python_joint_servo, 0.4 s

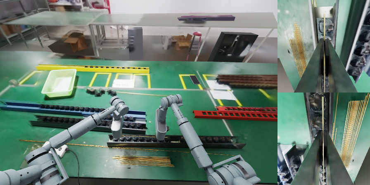R joints 150 -99 -105 -52 5 101 110, 563 -128 109, 0 0 -100, -100 3 0, 1. L joints -137 -99 143 -65 -22 94 -139, 571 112 110, 0 1 -100, 100 -3 0, 1. Base. Camera 121 -1 871, 75 -1 -66, 0 -100 1
right.servo_j([2.623, -1.732, -1.834, -0.908, 0.095, 1.763, 1.915])
right.gripper.move(0.001)
left.servo_j([-2.385, -1.727, 2.488, -1.137, -0.385, 1.646, -2.430])
left.gripper.move(0.001)
base.move(0.000, 0.000, 0.000)

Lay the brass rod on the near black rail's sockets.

right.servo_j([2.635, -1.732, -1.834, -0.857, 0.096, 1.727, 1.897])
right.gripper.move(0.000)
left.servo_j([-2.391, -1.726, 2.504, -1.098, -0.402, 1.607, -2.443])
left.gripper.move(0.000)
